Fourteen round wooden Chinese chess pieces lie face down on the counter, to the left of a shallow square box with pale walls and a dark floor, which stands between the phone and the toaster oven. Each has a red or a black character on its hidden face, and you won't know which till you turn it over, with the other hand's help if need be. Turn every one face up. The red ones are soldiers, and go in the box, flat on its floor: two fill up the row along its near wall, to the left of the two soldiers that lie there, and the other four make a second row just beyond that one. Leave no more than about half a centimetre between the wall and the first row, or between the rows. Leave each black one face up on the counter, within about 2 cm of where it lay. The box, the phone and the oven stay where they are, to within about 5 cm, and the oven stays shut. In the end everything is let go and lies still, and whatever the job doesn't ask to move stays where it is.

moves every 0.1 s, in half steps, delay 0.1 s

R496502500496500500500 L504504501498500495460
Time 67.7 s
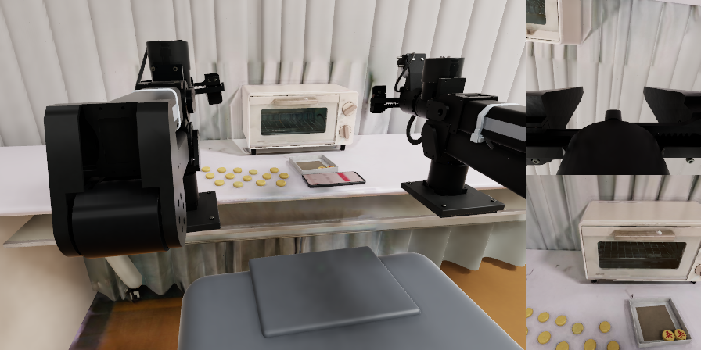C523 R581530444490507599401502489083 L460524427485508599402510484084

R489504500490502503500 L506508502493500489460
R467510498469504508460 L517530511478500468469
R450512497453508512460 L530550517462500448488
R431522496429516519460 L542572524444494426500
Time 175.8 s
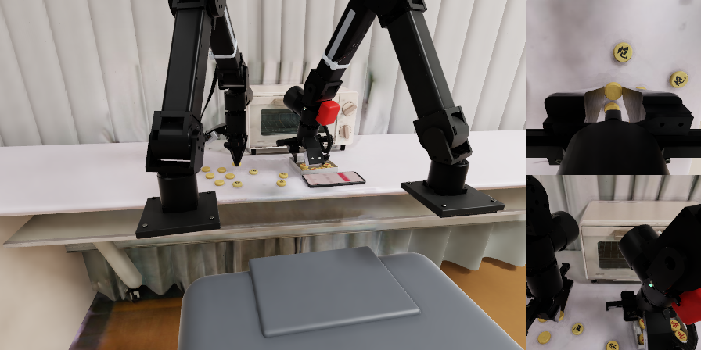C523 R529586469492592538597498525028 L483581459501600497500497400025

R501498496500500500491 L502488501
R503500491 L503490503
R500500487 L502490505
R497496486 L502492505
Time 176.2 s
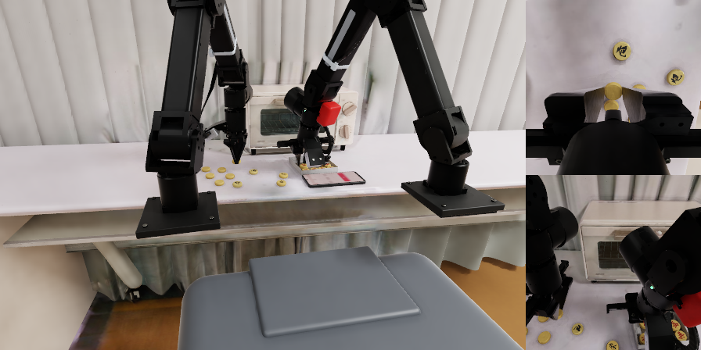C523 R530587468493592538597497525016 L483580458501600497500497400025

R495496479 L502492505
R494496475 L502492505
R495496479 L502494505
R497496486 L503496503
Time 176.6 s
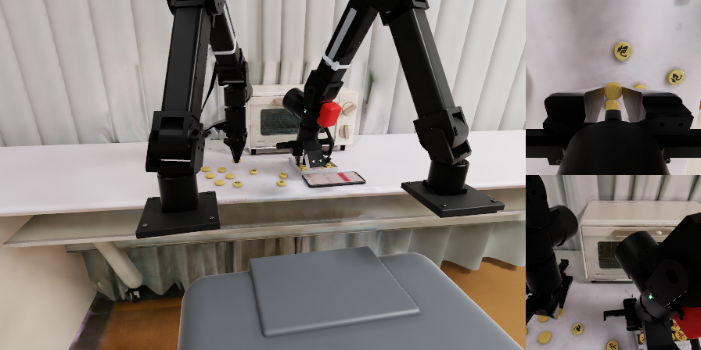C523 R529587463493592537597497526016 L483579459501600497500497400025

R498496493 L506494500495504496490
R499496497 L512494496491508490490
R500496500 L525490484477516476490
R500494500 L538488473466522466490
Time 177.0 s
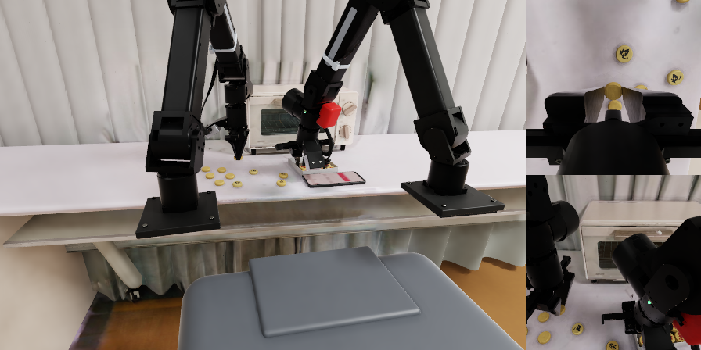C523 R529587462493592538597497526016 L485577459505600495496495400025

R499476502 L547482466459526455490
R499460504 L553478460455528447490
R498448499495502502500 L556474457457524444490
R496446492492506505500 L555472456458518440490
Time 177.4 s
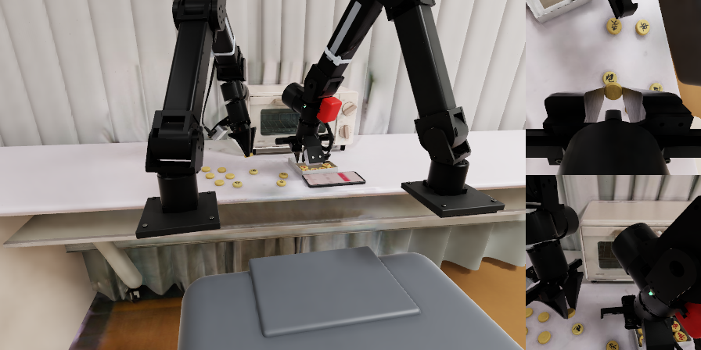C523 R528582463492592538597498525016 L494574455528591470477476406024

R491438467474520514507 L556470459463512439490
R483432447458532521507 L557468461465506438490
R478418421440550525500 L556466463470498438490
R477408406428562527500 L557466466472492436490
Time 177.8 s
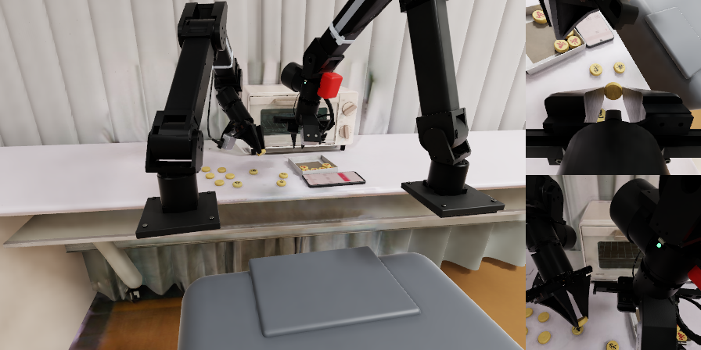C523 R525569457487596524599511511022 L504570449555567450460468414024

R479414407429560519500 L558466470475486440490
R482424417434556512500 L557464472479480441490
R490452441453538506500 L551466476483474449490
R495474462471524502500 L549468482485472454490
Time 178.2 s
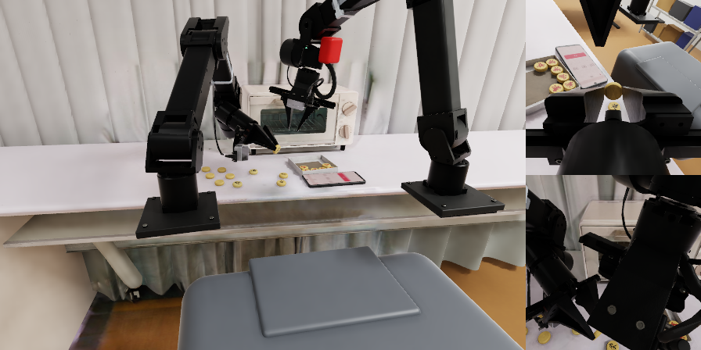C523 R520552444478597493594519471022 L514565443578536448456472415024

R498490482487510501500 L538476489489476466490
R498494493493504502500 L527480495493482478490
R498496495 L513488500496488488490
R497496497 L507492505498492493490
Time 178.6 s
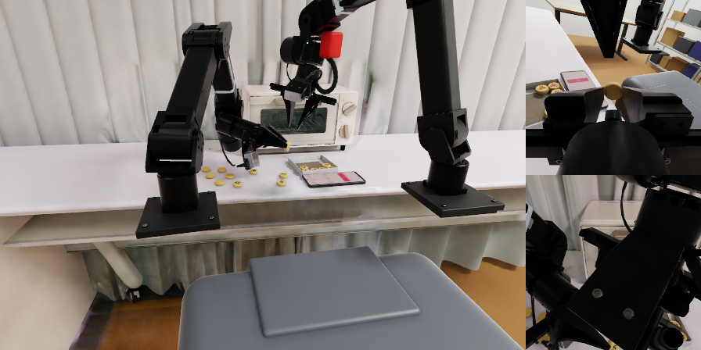C523 R520551441477596486592516463022 L520562440588518456461475412024

R497496497 L502492505498496495490
R497496497 L502492505
L501494503494496498490
L502496501494496498490
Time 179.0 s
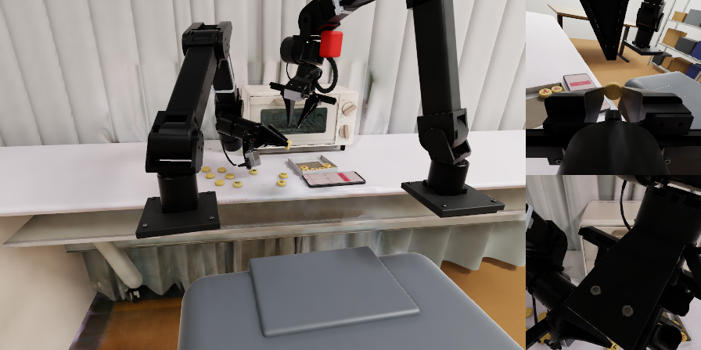C523 R519550440477596486591517463022 L520561440588517457461477411024

L502498501496496499490
hold
hold
hold
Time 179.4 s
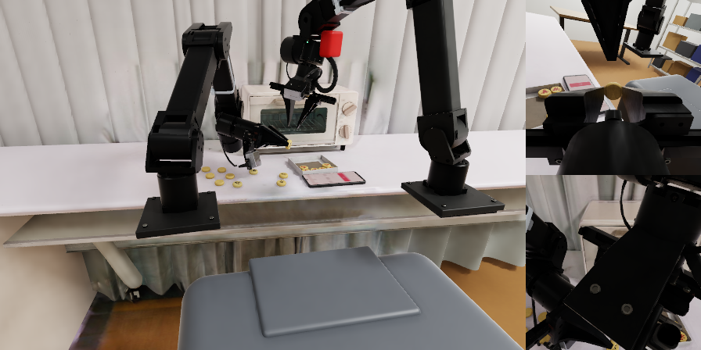C523 R519550440477596485591516463022 L520561440589516458462476411024

hold
R498508499
R496518499
R488542493
R481560489
R482552491 L499500502500500500507
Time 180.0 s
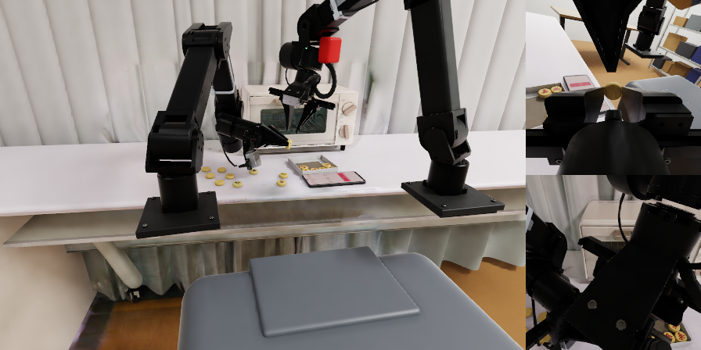C523 R518555439477596484591516462022 L520561440589516458462475411024

R488532498
R493514502
R496506500
R498504499502500501484
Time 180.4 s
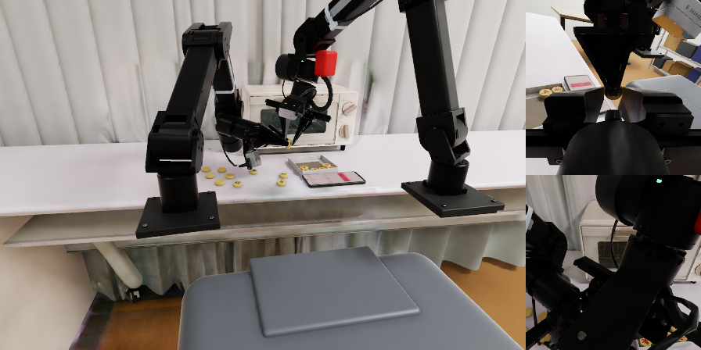C523 R517560439476596485591516462022 L520561440589516458462476411025

R498504499500500500484
R498502499500500500493
hold
hold
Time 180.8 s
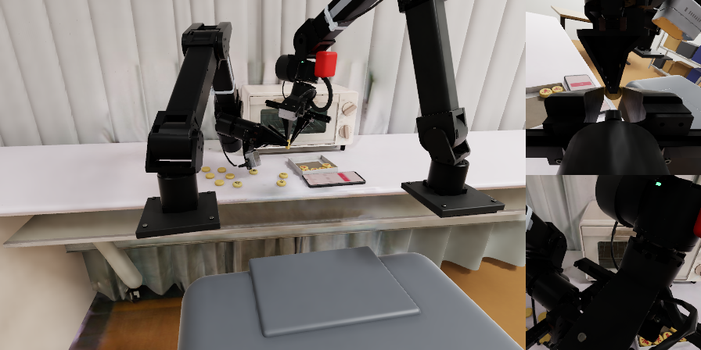C523 R517561438477596485591516462008 L520561440589516458463476411025

hold
R497500501500504500500 L501498498500500500519
R497500501500506500500 L500498500500500500519
R502500501489544494500 L502500501500500500513
R504500500477580487500
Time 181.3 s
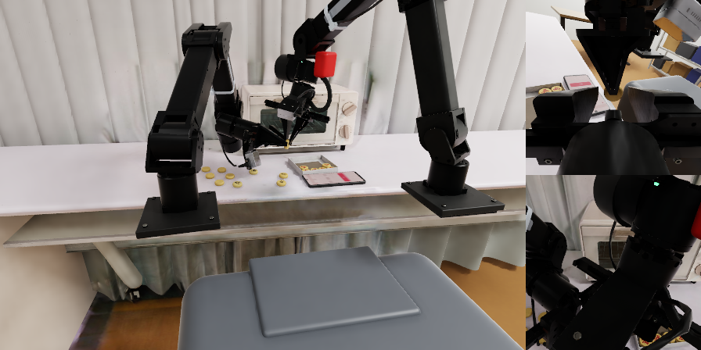C523 R516561439476596485589516457008 L520561440589516458463475411042

R505500498468610482500
R505500498465626479500
R505500498463634478500
R503500499463636478500
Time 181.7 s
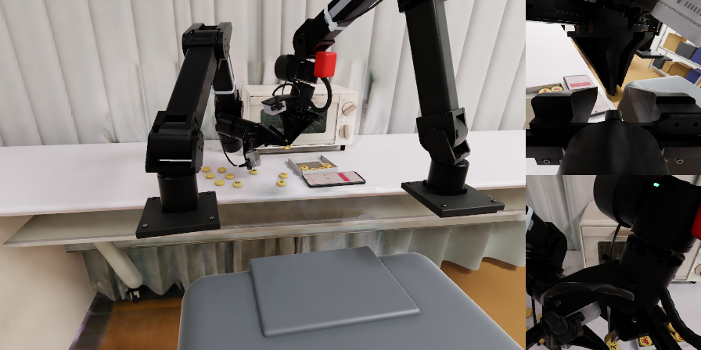C523 R516561439476596484543496410008 L520561440589516458463475411043

R503500499463634478500
R503500499463634480500
R502498501463636480500 L500502500
R502498501463636478500 L501504498
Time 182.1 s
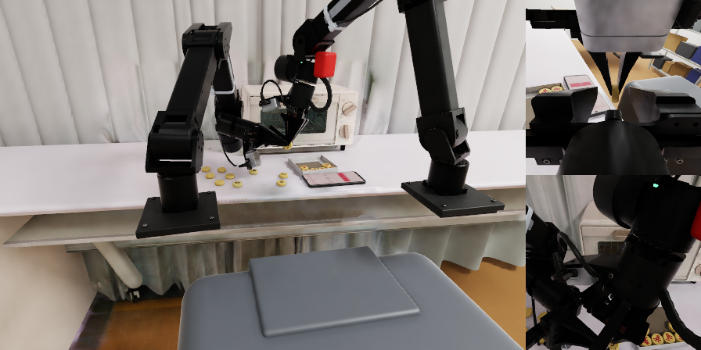C523 R517561439475595482462474412008 L520561440589516458463475411043

R503498503463636478500
R503500503465636479500
R502500505466634477500
R502500505466632477500
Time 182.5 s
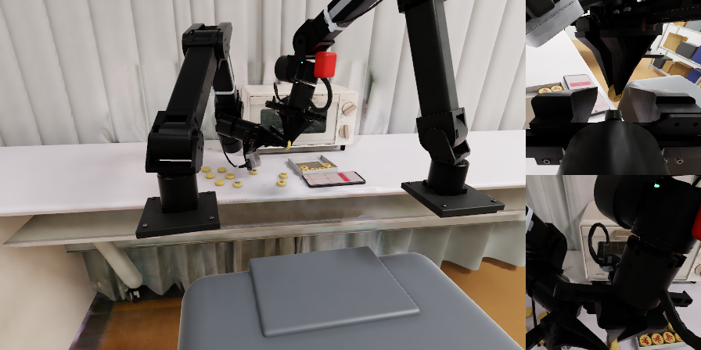C523 R517562438473595482407470477008 L520561440589516458463475411043

R504498508476600483500
R504498508485568488500
R504500508495534492500
R506500507500514496500
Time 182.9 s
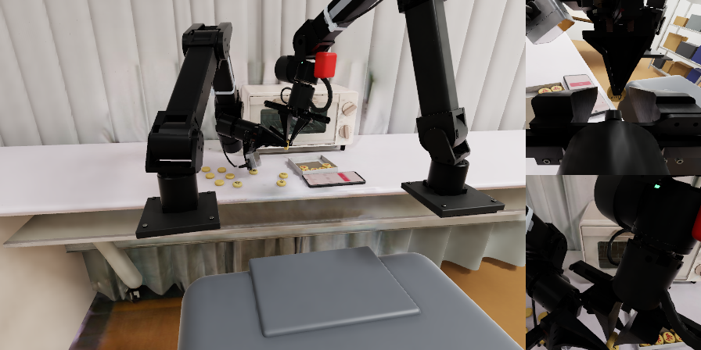C523 R518562438473595482408480535008 L520561440589516458463475411043

R505498508 L500500500500500500477
R505500508 L500500500500500500477
R505500508 L500500500500500500487
R503498503
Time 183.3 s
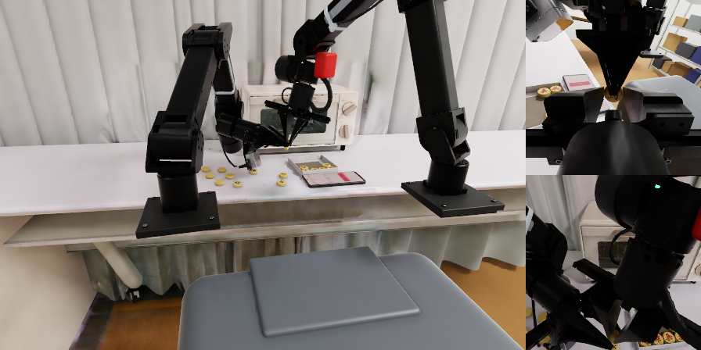C523 R518562439473595484410481538008 L520561440589516458462475411025

hold
hold
R504498501503500499515 L499500502500500500506
R504498501501500498515
R507484505501500498509 L498502499500500500490
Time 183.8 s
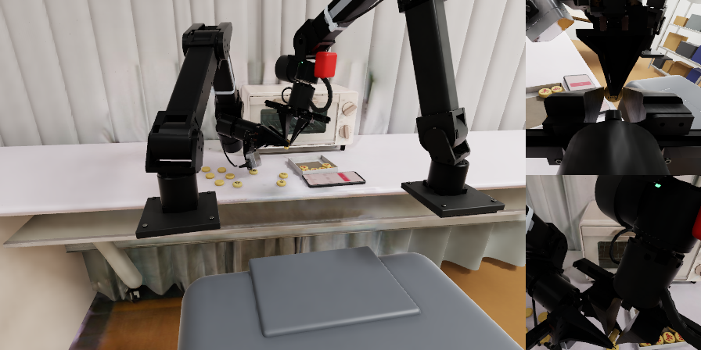C523 R518561439473595484410481538017 L521561440589516458463475411025

R511470506
R516452510 L485510505503510514490
R519442511 L472516513506520525490
R514460507 L444532524515530552490
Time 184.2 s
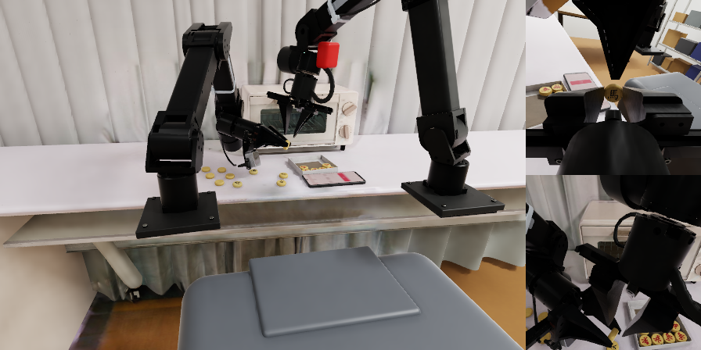C523 R519555440473595484410481539022 L519562441587521456461476411025

R510482502 L424544527518534573490
R505496498 L408554534527522593490
L404554541537510601490
L402556551549490605490
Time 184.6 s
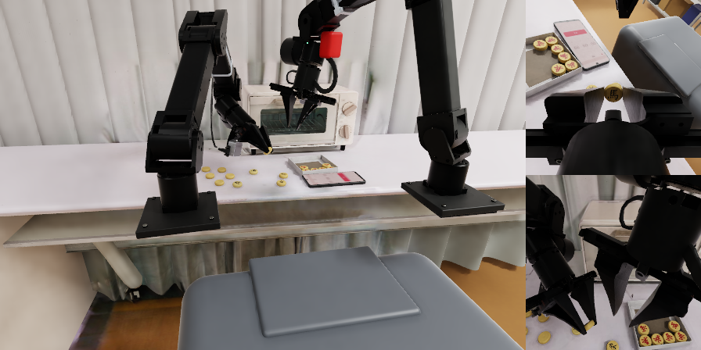C523 R521551441474595483410482539022 L506570447560562449459470414025

L403558554557476604490
L413554555559464588490
L423550559561460572490
L448548549545470544507
